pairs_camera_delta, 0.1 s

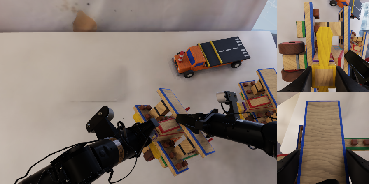R 135 73 658, -79 -14 60, 60 7 80, 63. L 17 106 582, 52 -8 85, 65 -61 -45, 31. Camera 845, 0 -48 -88

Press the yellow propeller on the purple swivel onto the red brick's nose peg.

R: position x=+2 y=+2 z=+1 rotation rx=-0.8 ry=+1.0 rz=+0.0 grip=-41 | L: position x=+1 y=+2 z=+1 rotation rx=+0.5 ry=+0.3 rz=+0.4 grip=-31
